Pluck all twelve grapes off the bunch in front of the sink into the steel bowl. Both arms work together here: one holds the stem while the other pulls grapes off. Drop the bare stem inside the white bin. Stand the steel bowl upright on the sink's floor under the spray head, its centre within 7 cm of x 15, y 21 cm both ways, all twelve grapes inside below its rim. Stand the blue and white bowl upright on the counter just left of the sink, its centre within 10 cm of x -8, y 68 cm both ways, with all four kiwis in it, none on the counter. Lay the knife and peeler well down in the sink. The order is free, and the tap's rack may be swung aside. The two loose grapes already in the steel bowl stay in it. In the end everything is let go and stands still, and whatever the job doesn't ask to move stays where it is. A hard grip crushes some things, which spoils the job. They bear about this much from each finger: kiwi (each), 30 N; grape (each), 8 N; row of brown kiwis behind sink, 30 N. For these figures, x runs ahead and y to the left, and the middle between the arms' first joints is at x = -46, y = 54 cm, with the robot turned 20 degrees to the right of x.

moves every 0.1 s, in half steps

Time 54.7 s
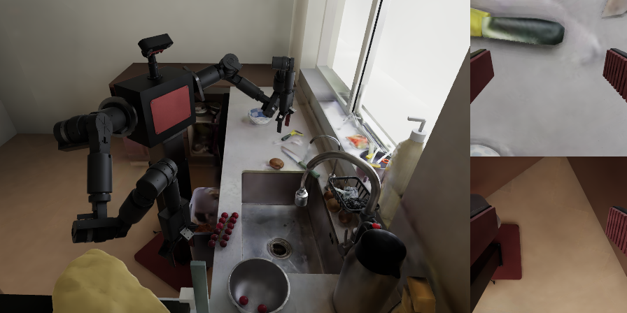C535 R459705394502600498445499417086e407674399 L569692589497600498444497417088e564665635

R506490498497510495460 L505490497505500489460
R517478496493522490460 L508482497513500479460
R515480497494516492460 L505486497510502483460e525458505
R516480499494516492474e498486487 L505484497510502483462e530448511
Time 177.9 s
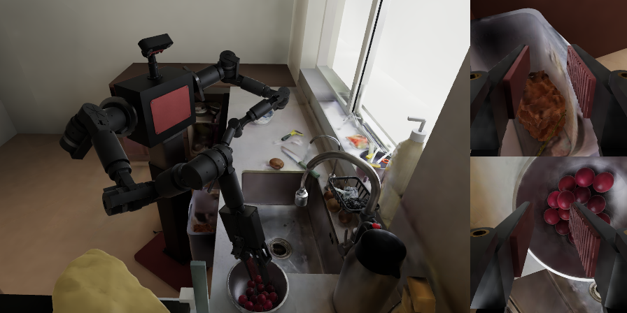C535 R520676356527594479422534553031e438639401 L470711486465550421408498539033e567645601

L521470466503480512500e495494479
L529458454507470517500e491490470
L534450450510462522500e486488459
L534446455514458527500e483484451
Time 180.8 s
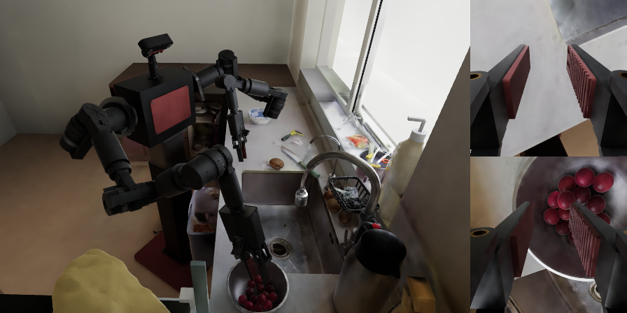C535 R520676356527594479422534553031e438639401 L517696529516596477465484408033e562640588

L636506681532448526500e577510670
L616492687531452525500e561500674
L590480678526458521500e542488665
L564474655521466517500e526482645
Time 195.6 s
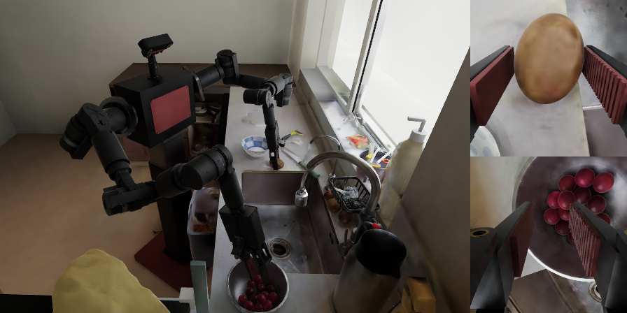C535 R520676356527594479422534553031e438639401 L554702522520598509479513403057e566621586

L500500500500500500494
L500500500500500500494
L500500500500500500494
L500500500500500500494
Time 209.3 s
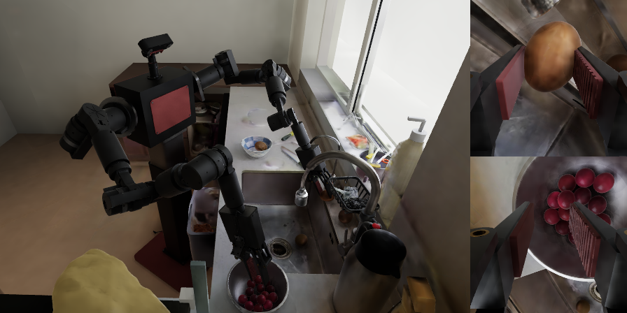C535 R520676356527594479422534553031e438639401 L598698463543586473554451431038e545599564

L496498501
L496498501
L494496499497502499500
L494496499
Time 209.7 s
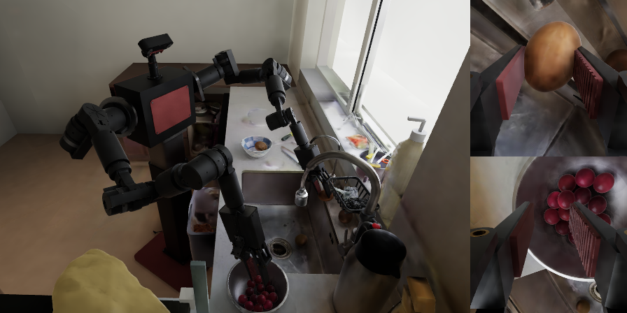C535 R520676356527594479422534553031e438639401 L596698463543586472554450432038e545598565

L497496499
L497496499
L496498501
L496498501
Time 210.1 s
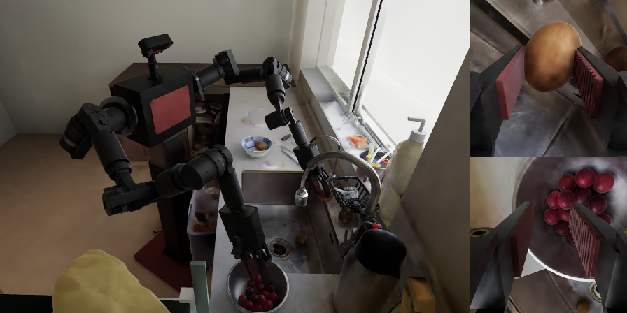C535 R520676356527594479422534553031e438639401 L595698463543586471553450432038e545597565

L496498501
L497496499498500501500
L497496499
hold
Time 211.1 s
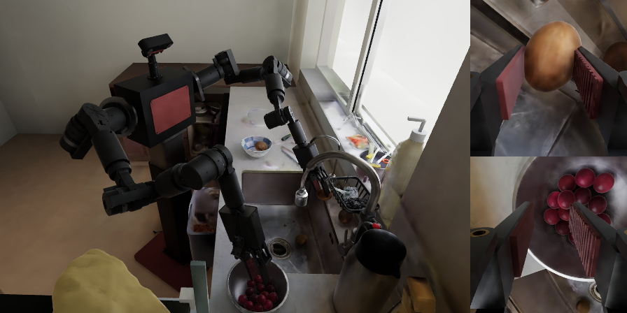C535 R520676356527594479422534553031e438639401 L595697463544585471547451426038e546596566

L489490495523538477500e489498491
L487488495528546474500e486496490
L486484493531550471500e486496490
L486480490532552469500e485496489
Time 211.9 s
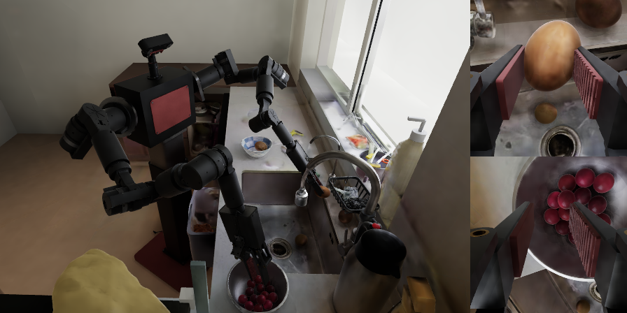C535 R520676356527594479422534553031e438639401 L590690460558576471473485405038e540595562

L494492495514518488500e491500494
L496498498504506495500e495500496
hold
hold
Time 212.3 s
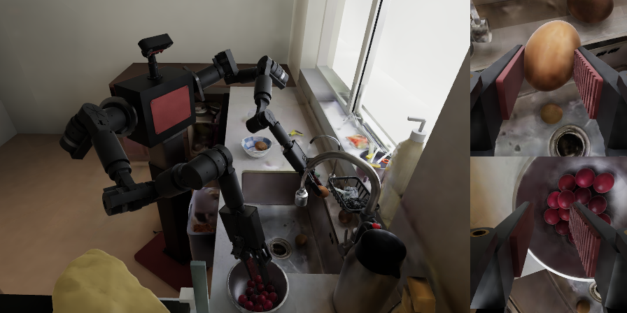C535 R520676356527594479422534553031e438639401 L589689459559575471468489406038e539595562

hold
hold
L502500499503502501500e499502498
L504500495504506499500e499506498
L510498490506508498500e501512497
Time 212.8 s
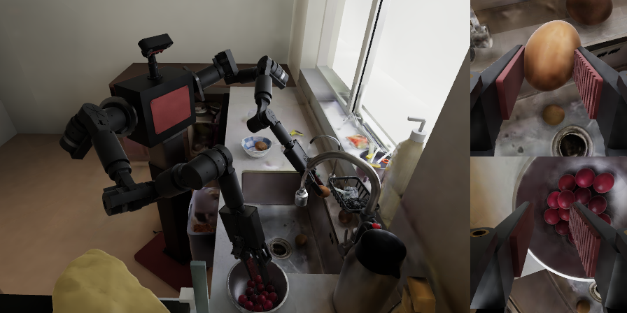C535 R520676356527594479422534553031e438639401 L590688459559575471465491407038e539595561

L518498488511514498500e502518496
L523500484511516498500e502522496
L528502484513518498500e502526496
L530502487515522497500e501530494
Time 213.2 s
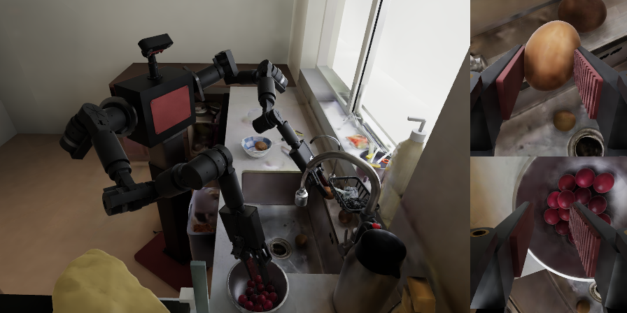C535 R520676356527594479422534553031e438639401 L596687456557576470452502412038e540600561

L534504489515522497500e505530497
L538506491515522497500e502534496
L540506495515520497500e502534496
L538508498513520498500e501532497
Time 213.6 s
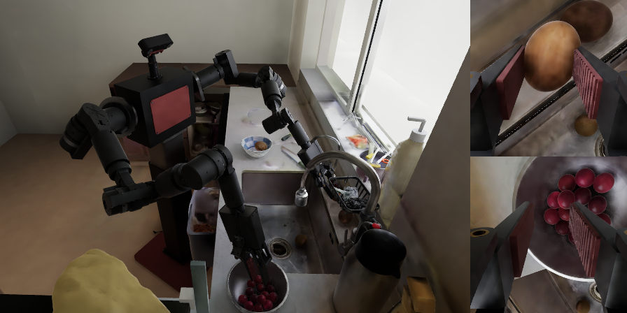C535 R520676356527594479422534553031e438639401 L603688454555578470438513423038e540606560

L536508502512518497500e502526499
L533510506511516498500e502524499
L528510505509514499500e502522499
L522508504506510498500e499518498
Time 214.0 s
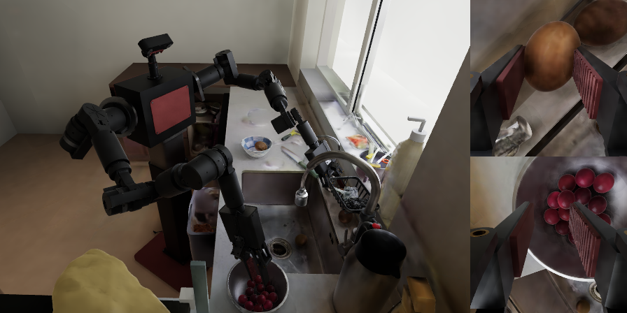C535 R520676356527594479422534553031e438639401 L610689455553579469430520431038e541610560

L512506504504504499500e499510498
L504504502e496506498
hold
hold
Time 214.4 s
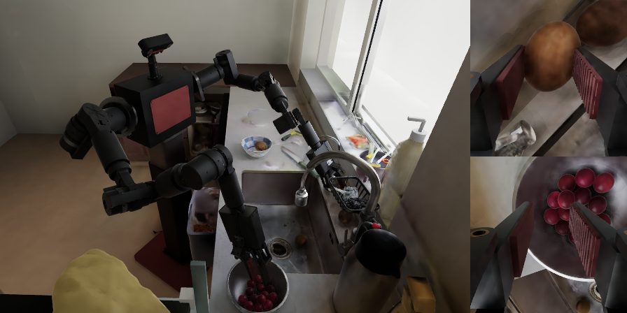C535 R520676356527594479422534553031e438639401 L611690455553579470429521432038e540611559

hold
hold
L494500502507512495521
L489500502512520492521
L489500502512520492516
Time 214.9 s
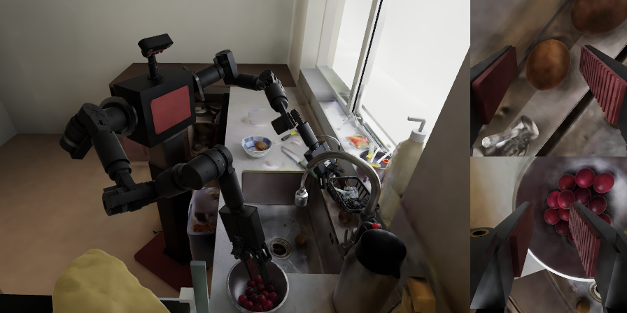C535 R520676356527594479422534553031e438639401 L609691455552580470424527440056e542610560

L491498501512518492500
L491500501512516492500
L490500500510514493500
L493500500508514494500
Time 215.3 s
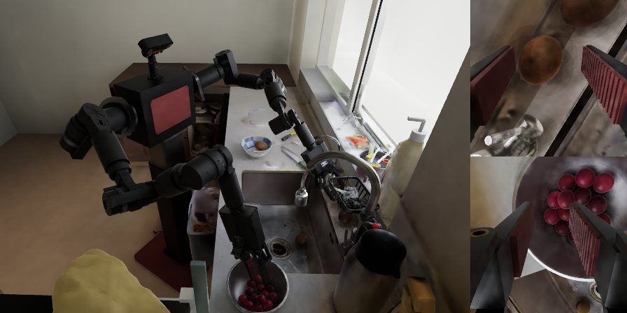C535 R520676356527594479422534553031e438639401 L607691455553579469420535452058e543608561

L494498502507512495500
L494498502507512495500
L494500499507512495500
L496500501507510495500
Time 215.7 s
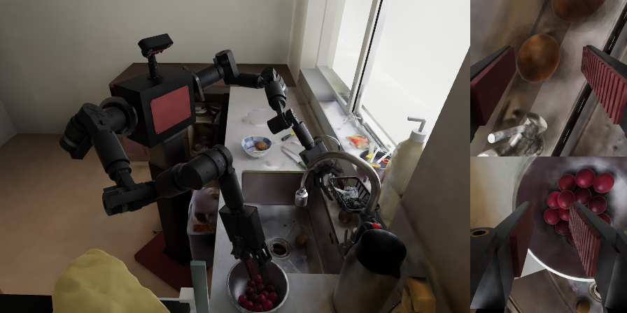C535 R520676356527594479422534553031e438639401 L606691456553579469417540461058e544607562

L496500501505508497500
L496500501505508497500
L497500502505506497500
L497500499503506498500
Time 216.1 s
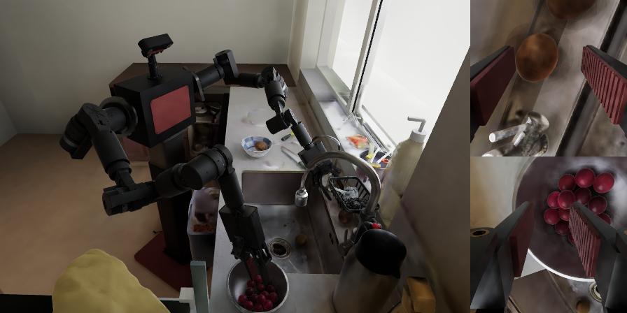C535 R520676356527594479422534553031e438639401 L605691456553579469416543466058e544606563

L497500499505508497500
L496500501505508497500
L496500501505508497500
L496498501505508497500
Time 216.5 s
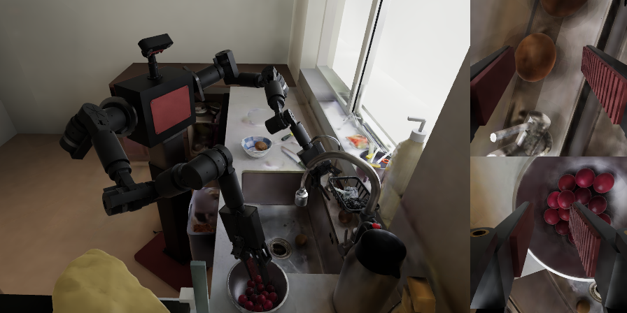C535 R520676356527594479422534553031e438639401 L604691456553579469416546473058e545606563

L496500501505508497500
L496500501505508497500
L496500501505506497500
hold
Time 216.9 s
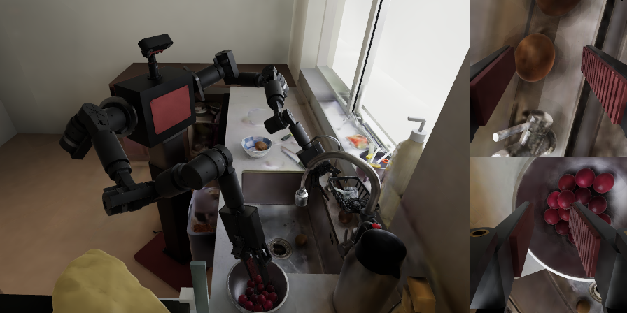C535 R520676356527594479422534553031e438639401 L603691456554578468416549478058e545605563

hold
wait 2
L506502501
L514506503
L517508503
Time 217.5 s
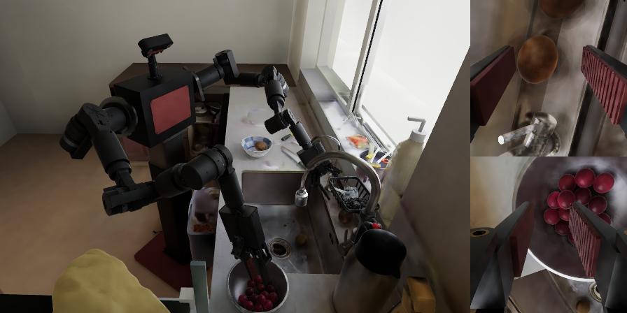C535 R520676356527594479422534553031e438639401 L604690456554578468416550479058e545606563

L515510504498500501500
L517514503
L520518501499500503500
L518520498
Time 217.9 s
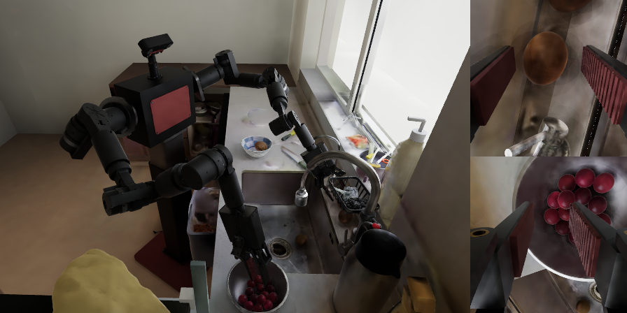C535 R520676356527594479422534553031e438639401 L609693456553578468415549479058e546608564

L515520497497500502500
L515520497e505516504
L519520499
L516520499498500501500
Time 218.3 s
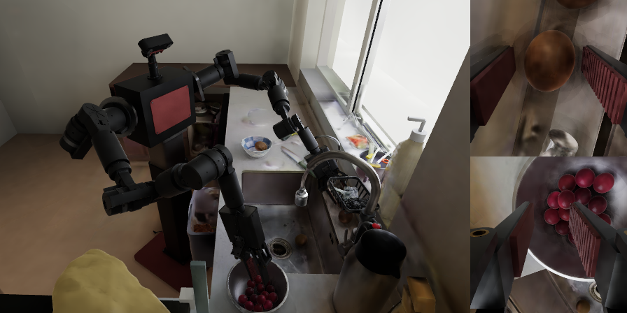C535 R520676356527594479422534553031e438639401 L612697456553578466415548478058e546612563

L512518497
L509514499
L506510498
L504504499498502501495
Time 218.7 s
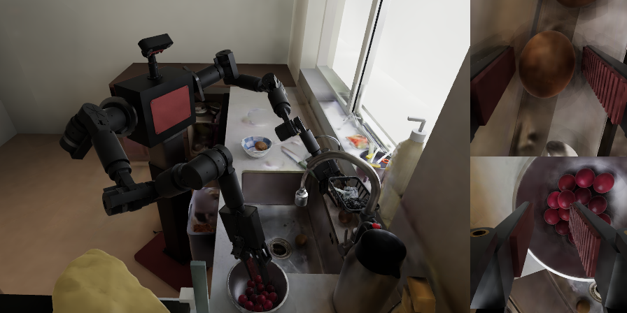C535 R520676356527594479422534553031e438639401 L613699455552578465414547479057e545614563

L502502499498500501495
L501500502500500500495
L500500500500500500494
L501500502500500500495
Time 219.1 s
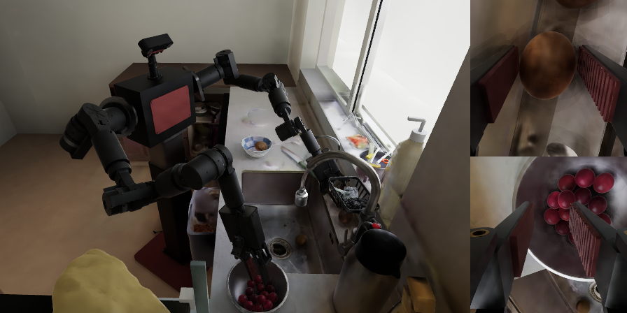C535 R520676356527594479422534553031e438639401 L613699455551578465414547479049e546614563

L501500502500500500494
L500500500500500500494
L500500500500500500495
L500500500500500500494
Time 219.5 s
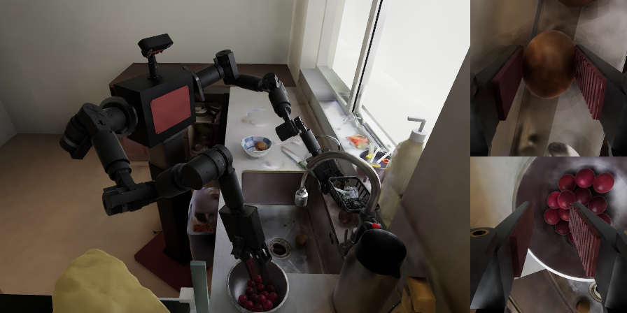C535 R520676356527594479422534553031e438639401 L613699455551578465414547479041e546614563

L500500500500500500494
L500500500500500500495
L500500500500500500495
L500500500500500500507
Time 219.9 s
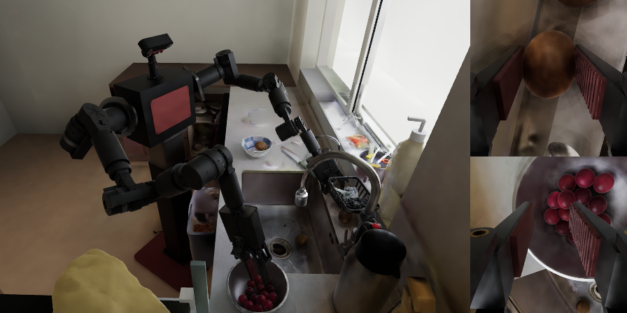C535 R520676356527594479422534553031e438639401 L613699455551578465414547479041e546614563

L500498500
L495490503502498499500
L490480507
L486476507505500497500
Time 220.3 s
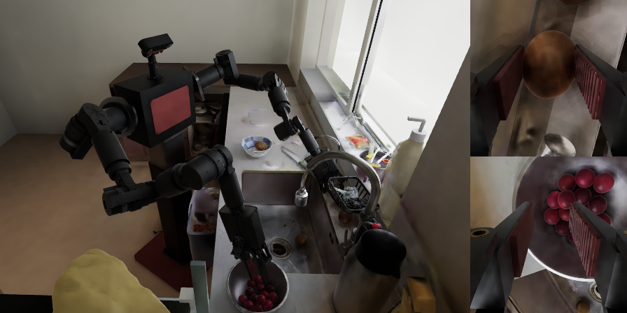C535 R520676356527594479422534553031e438639401 L612698456552579467415547478041e546612563

L486474507505498497500
L488482503
L485484503503500498500
L485480506505500497500
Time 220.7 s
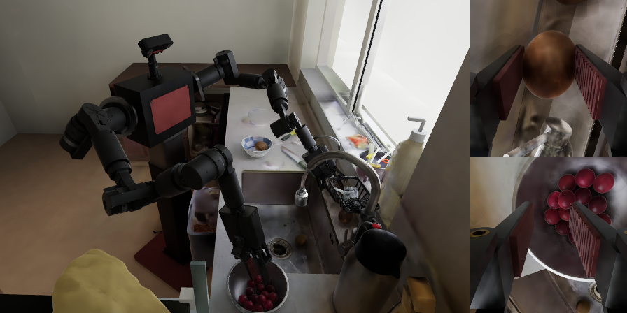C535 R520676356527594479422534553031e438639401 L609694457554579469416549479041e545609563

L489482505
L496490501
hold
hold
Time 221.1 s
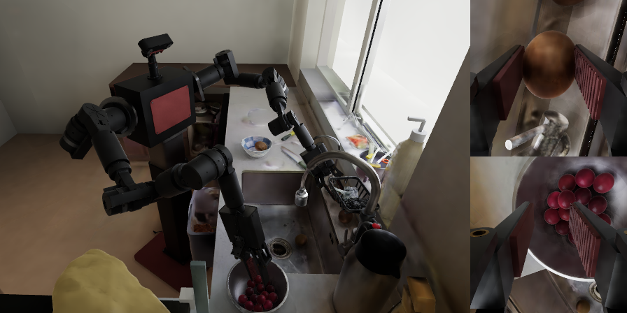C535 R520676356527594479422534553031e438639401 L608693458554579470416550479041e545607563

hold
L474488498497496507500e495490496
L406454494495490525500e489462498
L325414491494486545500e483434500
L269384495494490555500e480418506
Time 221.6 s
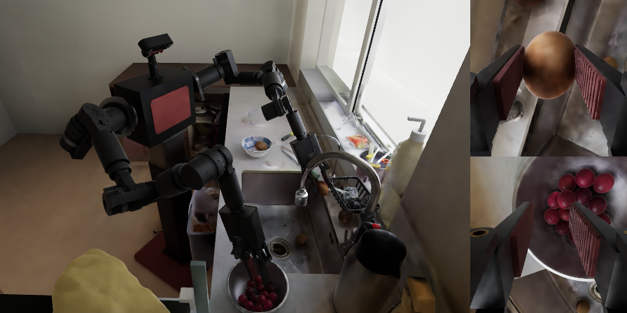C535 R520676356527594479422534553031e438639401 L584682458538588472409530471041e543599563

L269382505498498550500e482420512
L336412512500504532500e487444509
L430458507501504512500e495476506
L487490502
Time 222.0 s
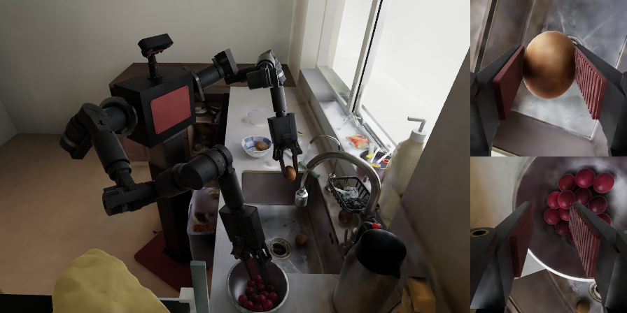C535 R520676356527594479422534553031e438639401 L557667459520594471405512472041e541589565

hold
hold
hold
L500500500500500500507
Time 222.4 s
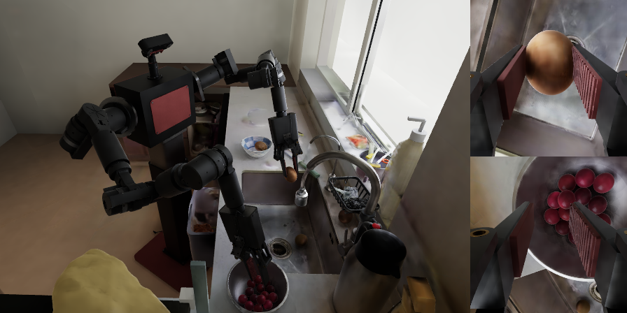C535 R520676356527594479422534553031e438639401 L557667459520594471405512472038e540589565

L500500500500500500507
hold
hold
L489512520505504504507e509502506
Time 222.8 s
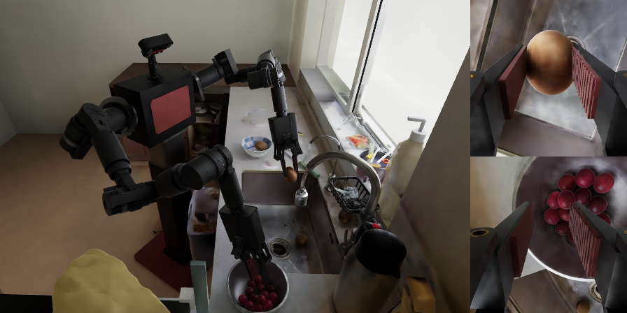C535 R520676356527594479422534553031e438639401 L557667460520594472405512473036e542590566

L462542572519516514500e532512522
L428566639535532527500e560524542
L405568698545548537500e579534562
L397544740547562543500e588540580
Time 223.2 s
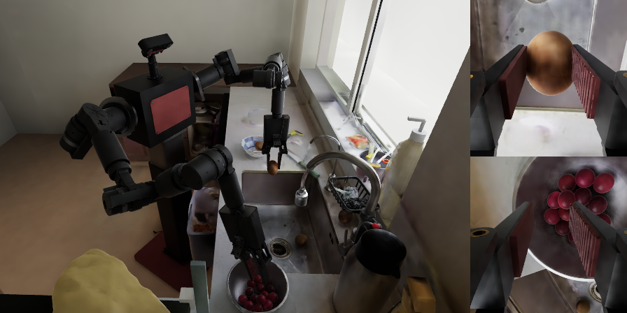C535 R520676356527594479422534553031e438639401 L541679492496600495400497503036e553594574

L408510759543570546500e588544593
L430482756535570541500e579542598
L457468728526564535500e564538594
L481466682518552526500e547530579
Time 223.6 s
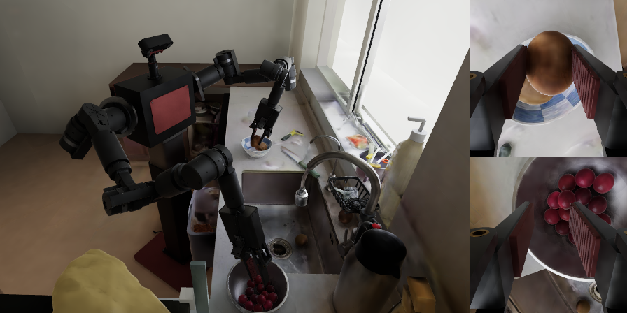C535 R520676356527594479422534553031e438639401 L528676540476593527418466545036e567602591

L495478613510532515500e528518551
L499490544503512505500e511508524
L501498509
hold
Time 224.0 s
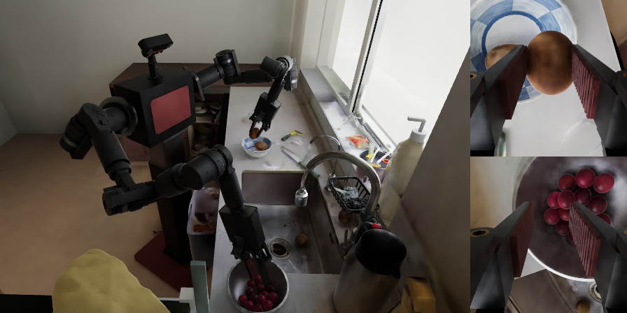C535 R520676356527594479422534553031e438639401 L528674550474591532424461552036e570604596

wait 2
L497512502
L496524505
L498518504
L498518504
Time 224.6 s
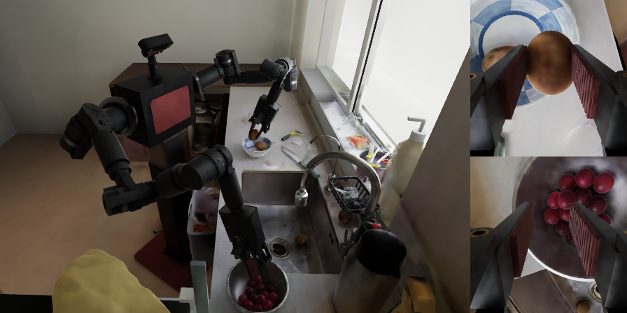C535 R520676356527594479422534553031e438639401 L527677551474591532424461552036e570606597

L496524505
L498516504
L498516504
L496524505
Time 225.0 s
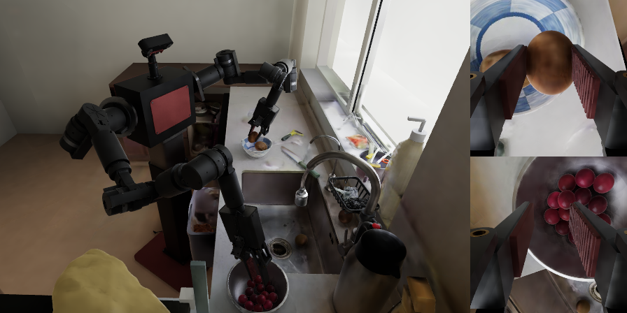C535 R520676356527594479422534553031e438639401 L526681551474591532424461552036e571607598

L498518504
L498518504
L496524505
L498518504
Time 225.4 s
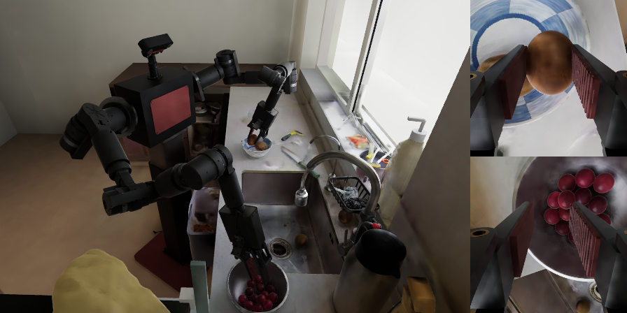C535 R520676356527594479422534553031e438639401 L526685552474591532424461552036e571609599

L498518504
L496522505
L498518504
L498514504
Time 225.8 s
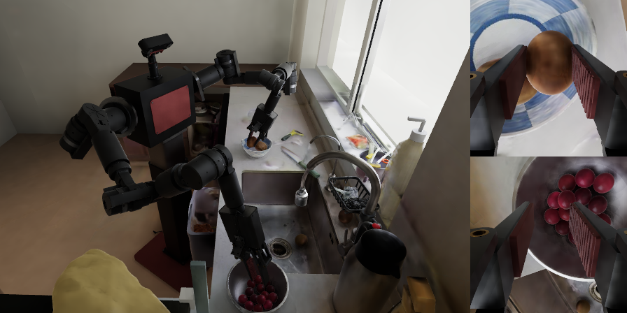C535 R520676356527594479422534553031e438639401 L525689553474591532424461552036e572611599

L498514504
L499510503500500500522
L500504500500500500522
L500500500500500500517
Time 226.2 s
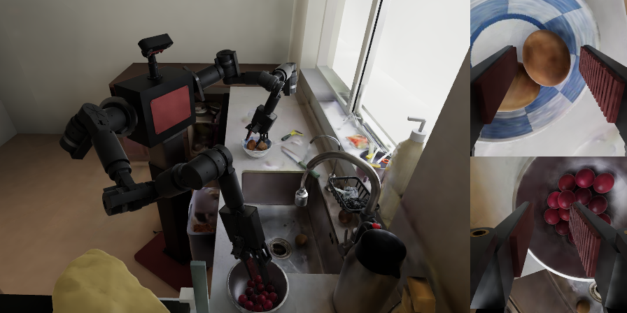C535 R520676356527594479422534553031e438639401 L525690553474591532424461552055e572611600

hold
hold
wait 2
L502488499
L502478496
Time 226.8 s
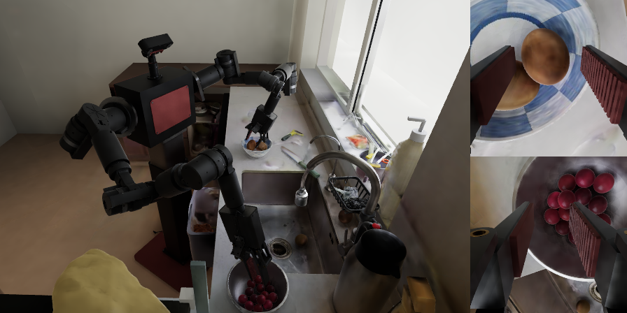C535 R520676356527594479422534553031e438639401 L525689553474591532424460552057e572611600

L502482496
L504480495
L504474495
L502480496
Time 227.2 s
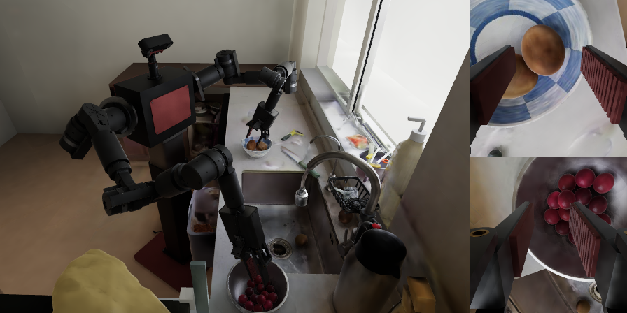C535 R520676356527594479422534553031e438639401 L526685553474591532424461552057e571609599

L502482496500500500520
L504476495500500500520
L502480496500500500515
L502492499
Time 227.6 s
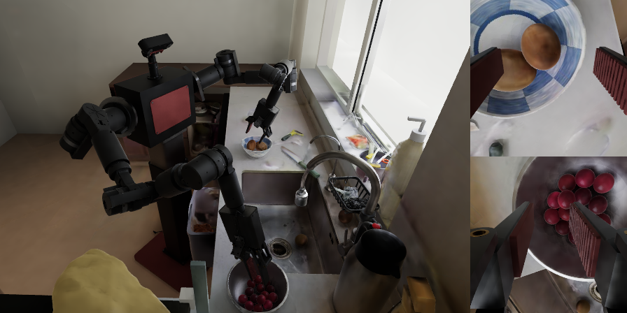C535 R520676356527594479422534553031e438639401 L526682552474591532424461552076e571607598

hold
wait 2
L501504480492506496500e495492493
L510516430477524484500e482468471
L519520376461546471500e466442446
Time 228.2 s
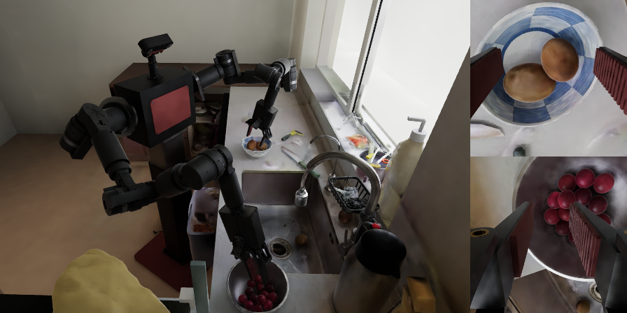C535 R520676356527594479422534553031e438639401 L528683542484596524429472565076e569603595

L523512346457560462500e452426436
L520496351462558463500e449428443
L511490398475540474500e462450463
L504492456489518488500e484478487
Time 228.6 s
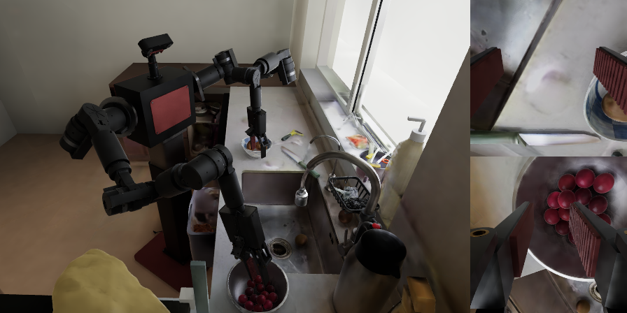C535 R520676356527594479422534553031e438639401 L531683517509600502453503588076e561592585

L500498490498504497500
hold
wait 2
L504510488498502501500e501504497
L514538457496506501500e495516486
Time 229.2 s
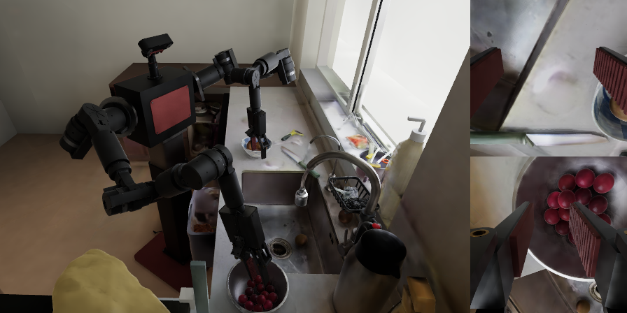C535 R520676356527594479422534553031e438639401 L532685514510599500455504589076e560593584

L531574418492510498500e489532469
L553610386487516495500e481550455
L577638368485524489500e476566446
L599654365484532480500e467580440
